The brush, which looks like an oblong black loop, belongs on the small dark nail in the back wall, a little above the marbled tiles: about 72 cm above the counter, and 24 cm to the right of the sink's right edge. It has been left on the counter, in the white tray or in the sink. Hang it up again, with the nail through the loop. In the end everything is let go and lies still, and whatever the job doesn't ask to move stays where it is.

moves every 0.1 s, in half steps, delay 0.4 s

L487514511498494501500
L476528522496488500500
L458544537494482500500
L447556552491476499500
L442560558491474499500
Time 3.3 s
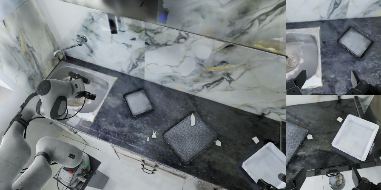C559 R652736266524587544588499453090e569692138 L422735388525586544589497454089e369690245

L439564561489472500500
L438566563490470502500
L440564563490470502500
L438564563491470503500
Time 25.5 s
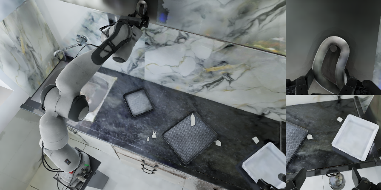C559 R652736266524587544588499453090e569692138 L500666490533487594594490466064e416675340

L499498496500500500511
L499498496
L496490484
L491482471
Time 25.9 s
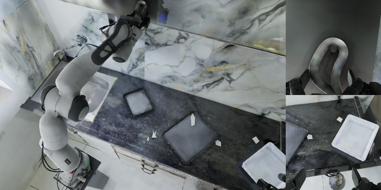C559 R652736266524587544588499453090e569692138 L500666490533487594594490466087e416675340

L483468449
L477458432
L472454423
L470456419
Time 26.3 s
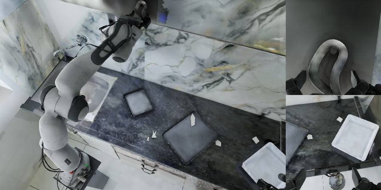C559 R652736266524587544588499453090e569692138 L500665489533486594593490466090e415674338

L471470434
L477482449
L483498470
L489508487
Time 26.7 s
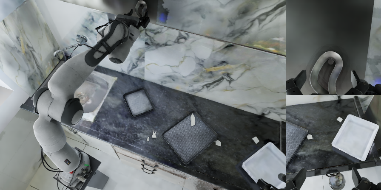C559 R652736266524587544588499453090e569692138 L497657480534485593593490465090e411670332

L495512498
L497512503
L499508503
L499504503
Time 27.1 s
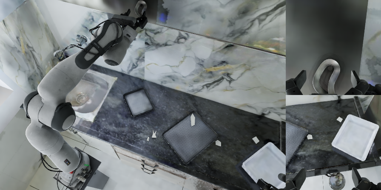C559 R652736266524587544588499453090e569692138 L495653473534485593593490464090e407667327

hold
L497496503
L497496503
L497498503
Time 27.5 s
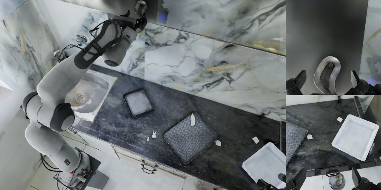C559 R652736266524587544588499453090e569692138 L495655473534487593593490465090e407666326

hold
hold
hold
hold
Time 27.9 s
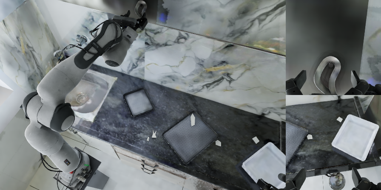C559 R652736266524587544588499453090e569692138 L495654473533487594594490466090e407666326

hold
hold
hold
hold
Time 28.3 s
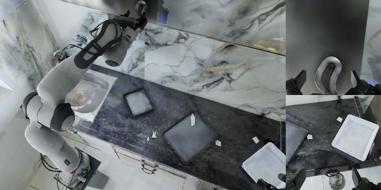C559 R652736266524587544588499453090e569692138 L494654474532487594594490466090e407666326

hold
hold
hold
hold
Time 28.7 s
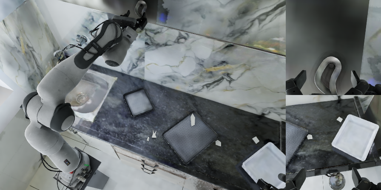C559 R652736266524587544588499453090e569692138 L494654474532487594594490466090e407666326

hold
hold
hold
hold
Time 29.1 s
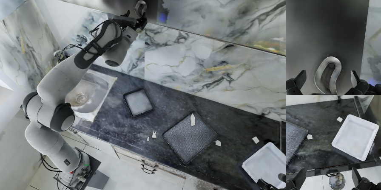C559 R652736266524587544588499453090e569692138 L494654474532487594594490466090e407666326

done
